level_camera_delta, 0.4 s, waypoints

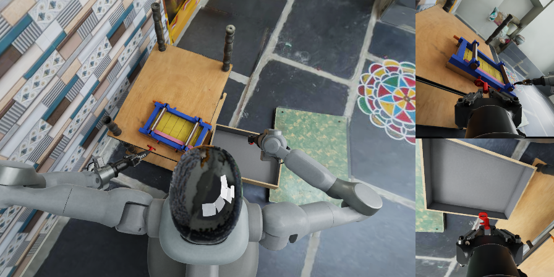R 241 1179 464, -13 89 44, -99 -12 -5, 13. L -259 1108 362, 70 41 58, 67 -66 -34, 13. Camera 1533, 2 93 36, 100 -2 0

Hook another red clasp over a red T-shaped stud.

R441459514504488501487 L525487510501493490487
